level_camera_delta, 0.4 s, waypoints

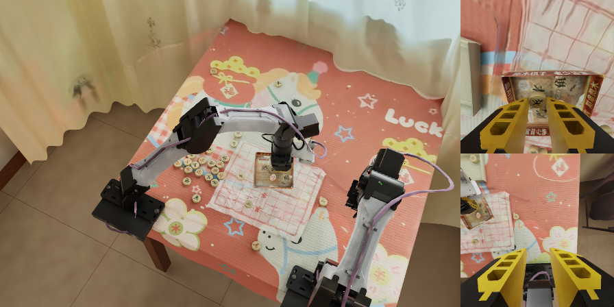R 339 997 453, 15 94 29, 89 0 -45, 34. L 164 1192 688, 8 100 0, -9 1 -100, 25. Camera 1223, 0 85 52, 100 0 0

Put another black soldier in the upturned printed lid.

R500500500500500500501 L500503500499499500493
